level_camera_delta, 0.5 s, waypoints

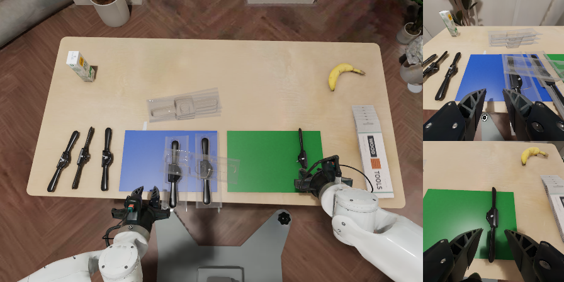R 282 784 143, -1 84 54, 100 0 2, 42. L -193 773 88, 1 67 74, 100 0 -1, 30. Camera 854, -1 96 29, 100 1 0

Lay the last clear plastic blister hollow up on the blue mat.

R500500500500500500501 L502498501500503499515
